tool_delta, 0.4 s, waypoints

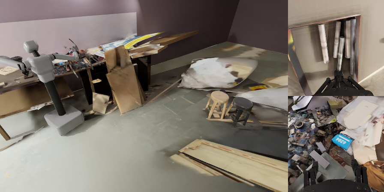R -1462 953 2660, -82 57 10, 14 1 99, 72. L -1895 1090 2141, 0 100 0, -84 0 -54, 0. Camera 1097, 0 57 82, 100 0 0

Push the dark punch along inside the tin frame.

R500500500500500500501 L521507500500500500500
